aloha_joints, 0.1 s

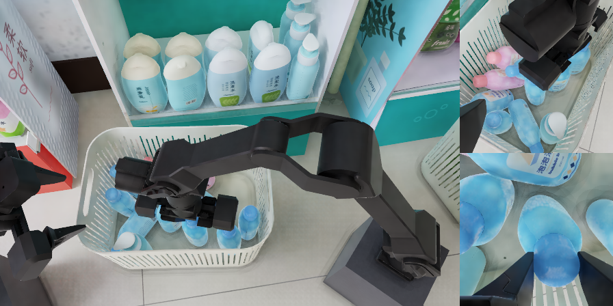R joints 24 128 83 -46 0 87, 131 -11 141, 0 -1 -100, -28 -96 1, 23. L joints -3 45 38 -38 3 2, 105 155 354, 28 -66 -70, -92 -39 1, 86. Camera -112 -63 887, 46 -5 -89, -11 -99 0
[-0.051, 0.782, 0.669, -0.670, 0.044, 0.034, 1.00, 0.414, 2.238, 1.451, -0.796, -0.001, 1.515, 0.27]

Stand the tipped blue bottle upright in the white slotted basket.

[-0.051, 0.782, 0.669, -0.670, 0.044, 0.034, 1.00, 0.419, 2.236, 1.451, -0.794, 0.011, 1.154, 0.16]
